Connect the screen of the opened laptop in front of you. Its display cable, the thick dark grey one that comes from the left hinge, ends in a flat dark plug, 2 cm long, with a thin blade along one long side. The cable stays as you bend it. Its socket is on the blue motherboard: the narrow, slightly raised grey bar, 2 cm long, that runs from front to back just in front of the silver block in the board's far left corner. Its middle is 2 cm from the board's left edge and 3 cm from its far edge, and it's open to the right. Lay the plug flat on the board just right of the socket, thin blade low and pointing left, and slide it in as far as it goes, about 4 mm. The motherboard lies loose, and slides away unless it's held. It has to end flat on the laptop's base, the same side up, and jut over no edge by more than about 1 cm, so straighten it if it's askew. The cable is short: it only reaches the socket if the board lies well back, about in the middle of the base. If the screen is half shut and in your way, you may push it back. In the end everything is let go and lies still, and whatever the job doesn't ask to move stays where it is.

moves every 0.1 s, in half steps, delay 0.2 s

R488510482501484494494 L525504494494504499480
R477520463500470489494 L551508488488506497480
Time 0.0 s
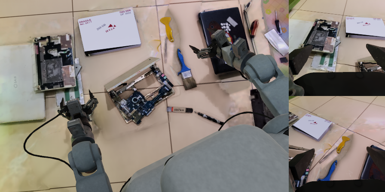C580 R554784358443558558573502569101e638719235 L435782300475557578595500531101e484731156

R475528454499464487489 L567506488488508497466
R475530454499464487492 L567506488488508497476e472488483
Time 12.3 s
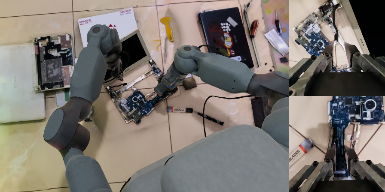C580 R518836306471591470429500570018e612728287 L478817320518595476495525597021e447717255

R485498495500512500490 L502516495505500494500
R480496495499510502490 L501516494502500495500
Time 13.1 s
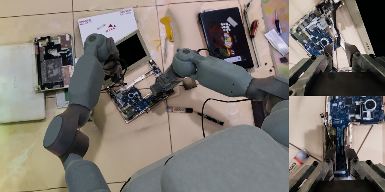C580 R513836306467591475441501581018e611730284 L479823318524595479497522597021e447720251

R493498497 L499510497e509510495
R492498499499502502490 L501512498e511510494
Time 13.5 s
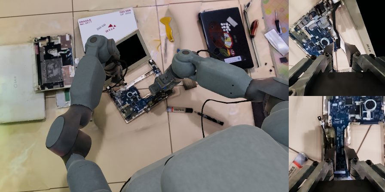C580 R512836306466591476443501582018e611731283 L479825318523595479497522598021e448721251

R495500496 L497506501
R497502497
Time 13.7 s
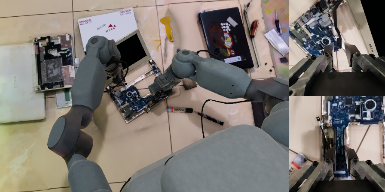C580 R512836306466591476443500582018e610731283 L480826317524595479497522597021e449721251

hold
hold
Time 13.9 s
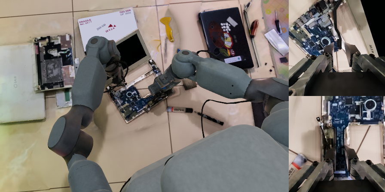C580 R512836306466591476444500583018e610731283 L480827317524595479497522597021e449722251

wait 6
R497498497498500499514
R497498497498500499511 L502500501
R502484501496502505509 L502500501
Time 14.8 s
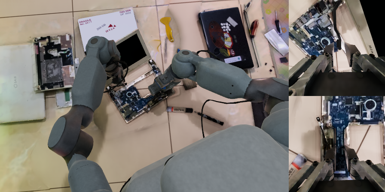C580 R512836306466591476444500583018e610731283 L480827317523595479497522597021e449722251

R509470504494504508500
R501470512492506512492
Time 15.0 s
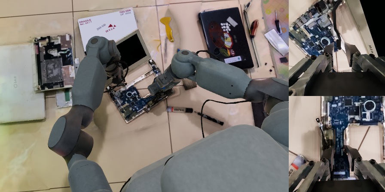C580 R511836306465590476444500583027e610731283 L480827317523595479497522597021e449722251

R482474510491508516492
R461482513489512519485
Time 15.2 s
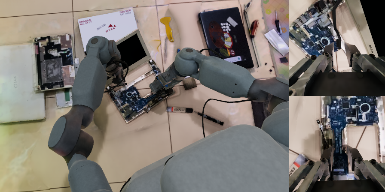C580 R511832307461588475446500584027e612730283 L480827317523595479497522597021e449722251

R451492517488512521489
R466498513492508512493
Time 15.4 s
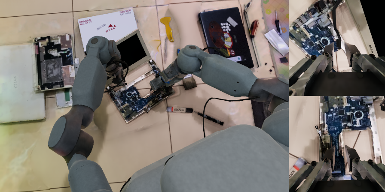C580 R508830308454585473448499586019e612730282 L480827317523595479497522597021e449722251

R476498515494508508494
R467494514494508513495
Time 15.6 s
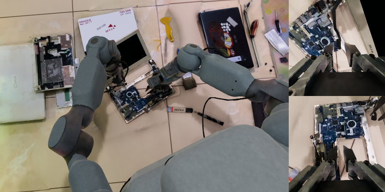C580 R503829309448580471451499587012e610732281 L480827317523595479497522597021e449722251

R469496515494506513500
R477498512494506508500
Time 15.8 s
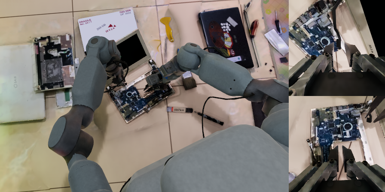C580 R500829310444577471454499589006e608732281 L480827317523595479497522597021e449722251

R484498511496506505500
R487500505498504505496
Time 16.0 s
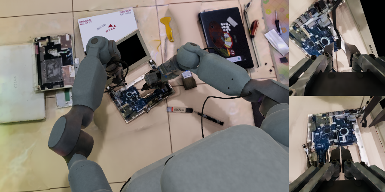C580 R498828311440574471455499589003e607733281 L480827317523595479497522597021e449722251

R488504503497504507500
R488508501494504508500
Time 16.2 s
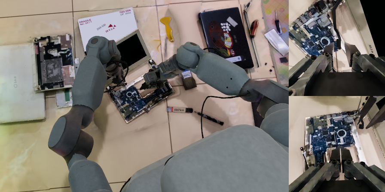C580 R496828312438573471457500590001e605734281 L480827317523595479497522597021e449722251

R488510501494506508500
R489510504497506507500
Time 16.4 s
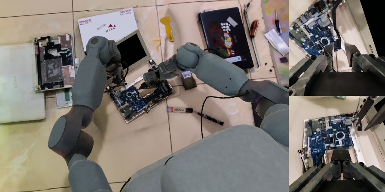C580 R495829312436571470458499591000e604734280 L480827317523595479497522597021e449722251

R495506502
hold
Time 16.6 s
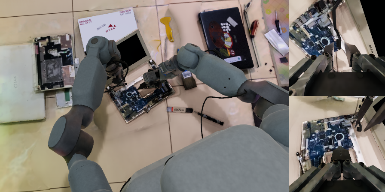C580 R493830312433568471460500592000e603735280 L480827317523595479497522597021e449722251

hold
hold
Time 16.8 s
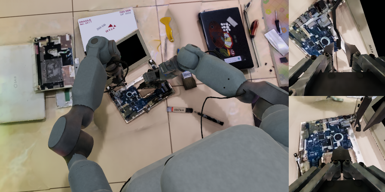C580 R493830312432567471460499592000e603735280 L480827317523595479497522597021e449722251

hold
L500500500500500500479
L500500500500500500479
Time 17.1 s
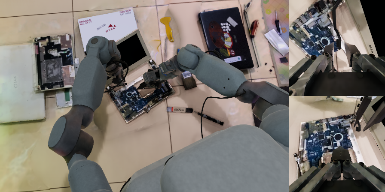C580 R493830312432567471461500592000e603735280 L480827317523595479497522597021e449722251

L500500500500500500488
L500500500
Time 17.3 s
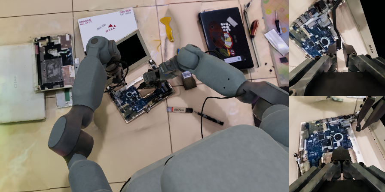C580 R493830312432567471461500592000e603735280 L480827317523595479497522597012e449722251

hold
L500500500
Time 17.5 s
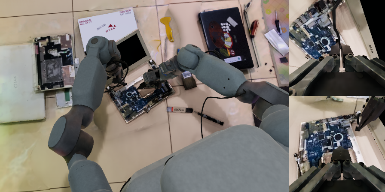C580 R493830312432567471461500592000e603735280 L480827317523595479497522597003e449722251

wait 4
L501502494503514503497
L503504488505528509497
L507504484505534509497
L507506479503534508497
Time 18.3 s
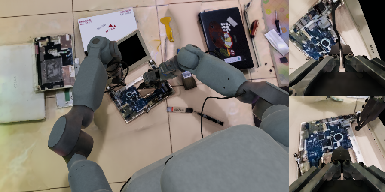C580 R493830312432567471461500592000e603735280 L480827317520596479502521598003e449722251

L506506476504534511497
L504506476504534511497
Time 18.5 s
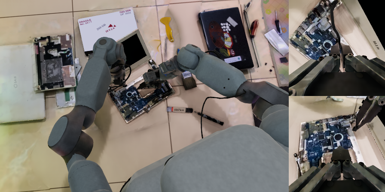C580 R493830312432567471461500592000e603735280 L480828315514597479514519597003e449722251

R484510491 L506506476503534508497e483488503
R469520482 L504506477503534508497e480484506
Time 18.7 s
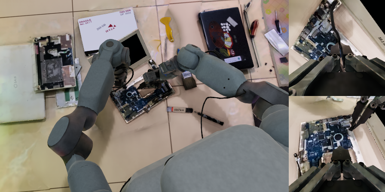C580 R493830312432567471461500592000e602735280 L480828313507598479525518595003e448722250

R476522485 L496504480504536511497
R495522498 L496502480504536511497
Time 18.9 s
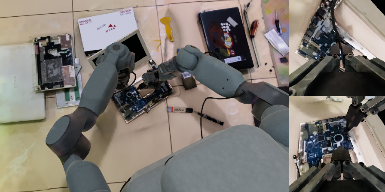C580 R491831311432567471461500592000e601736279 L481829311502598480535518592003e447721250

R504518506 L498500479505534509497
R501512503 L498500479505534509497
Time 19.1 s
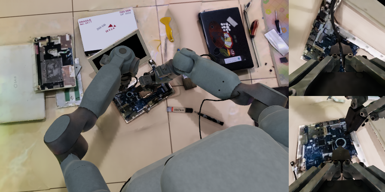C580 R489833309431567471461500592000e599737279 L480830309496598481546519587003e445720250

R501508503 L498502479505536509497e480482506
R503508503 L497502481505536509497e480478511
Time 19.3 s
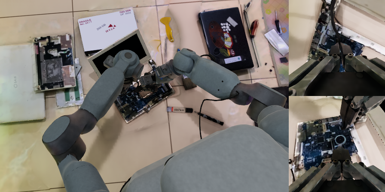C580 R489835309432567471461500592000e598737279 L479830307490598484555519581003e444719250

R506510505 L492502483504536511497
R508512506 L495506482504532511497
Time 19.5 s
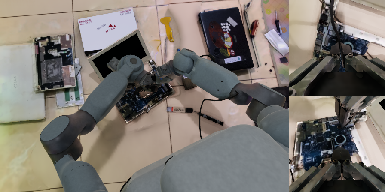C580 R489836309431567471461500592000e597737279 L479830305485598487565519574003e442718250

R511512505 L497504488502520505497
R513516506 L499506488501518503497
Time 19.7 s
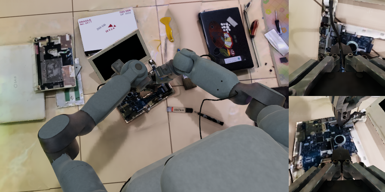C580 R489835309431566471460499592000e597737279 L478830304481598490571521567003e441717250

R515518507 L495506491502520505497
R517520506 L495508487503522508497e492488507
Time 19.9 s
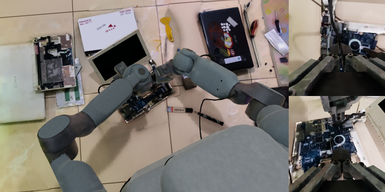C580 R488835310431566471460499592000e597737280 L478831303477597493576522561003e440716250

R522524505 L497508492501514503497e496490509
R524526506 L498510495
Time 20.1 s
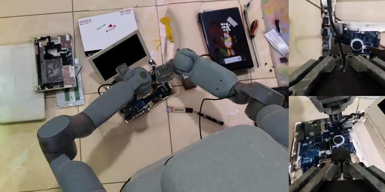C580 R488836310430565471460499592000e596737280 L477832302475597496580523555003e440716250

R524526504499502493500 L498506499
R524526504499502493500 L499504497
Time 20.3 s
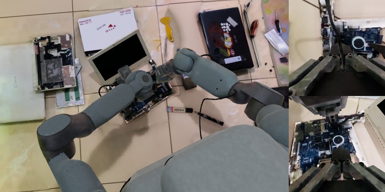C580 R488836310430565470460498592000e596737280 L477833301474597498582523552003e439715251

R525526503499502493500
R527526503500502491500
